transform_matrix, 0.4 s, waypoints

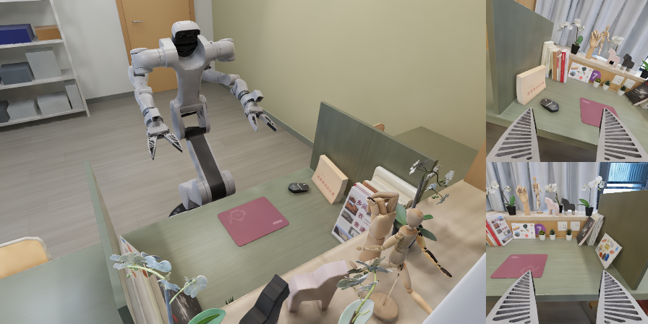R 214 -262 244, 93 -1 -37, 0 -100 1, 119. L 220 251 240, 93 -2 -36, 9 -95 30, 119. Base. Camera 1339 -486 948, -73 39 -56, 47 88 0
right matrix: 0.370 -0.003 0.929 0.214 0.005 -1.000 -0.005 -0.262 0.929 0.007 -0.370 0.244; gripper: 0.119
left matrix: 0.348 0.092 0.933 0.220 0.315 -0.949 -0.023 0.251 0.883 0.302 -0.359 0.240; gripper: 0.119
base: 0.000 0.000 0.000

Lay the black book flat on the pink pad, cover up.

left matrix: 0.348 0.092 0.933 0.220 0.315 -0.949 -0.023 0.251 0.883 0.302 -0.359 0.239
base: 0.019 -0.001 0.000
